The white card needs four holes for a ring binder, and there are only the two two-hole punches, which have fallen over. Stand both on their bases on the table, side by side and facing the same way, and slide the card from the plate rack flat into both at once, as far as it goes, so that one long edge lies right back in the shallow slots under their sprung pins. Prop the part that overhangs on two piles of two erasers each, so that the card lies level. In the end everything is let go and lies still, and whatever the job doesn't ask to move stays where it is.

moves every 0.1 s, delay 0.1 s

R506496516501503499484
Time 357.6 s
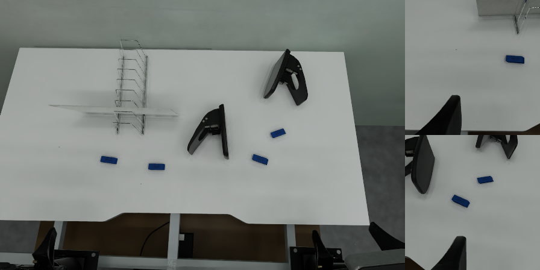C572 R565636247496564577599490513100 L417635246495562578600508501100

R512493531501506497484
R518503553494508495481
R521515566487508493488
R522526573485507492486
R521531574487506492491
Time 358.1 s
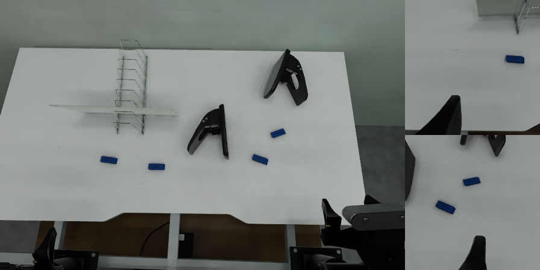C572 R570638263504572569599487507072 L417635246495562578600508501100

R519534574492503493488
R518534574497502495492
R516534575502500496489
R515535575505498498492
R514537574509497501491
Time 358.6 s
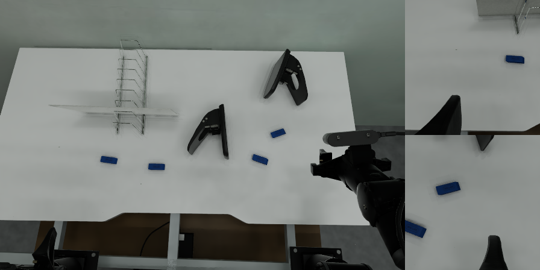C572 R577655291513580558598481505053 L417635246495562578600508501100

R513538573512496504494
R511538573516495508500
R509539573518493511500
R507539571522492516500
R505540569525491519500
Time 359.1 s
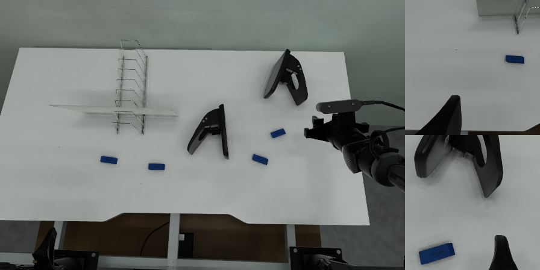C572 R582674320503572570599488508046 L417635246495562578600508501100

R503535559524492519500
R502528550522492518500
R501514531515495511500
R500503515508497506500
R500497506504498502500
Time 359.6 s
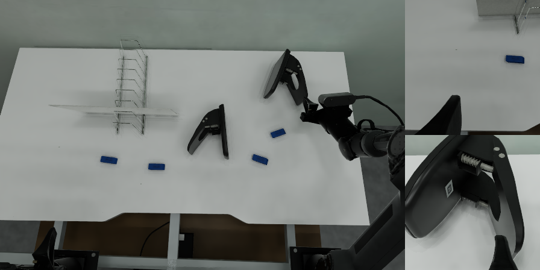C572 R583688340483550585599508515046 L417635246495562578600508501100

R501497503503499501500
R501498503
R501498502
R501499501
hold
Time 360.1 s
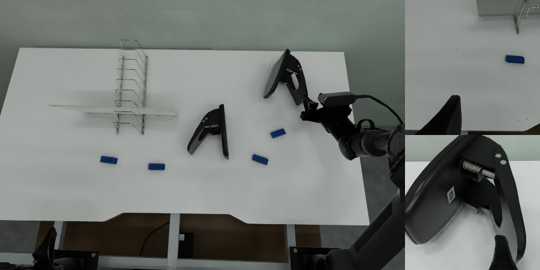C572 R583688341482548586598508516046 L417635246495562578600508501100

hold
hold
hold
R495508511503500501500
R490516522507499501500
R488521527509499501500
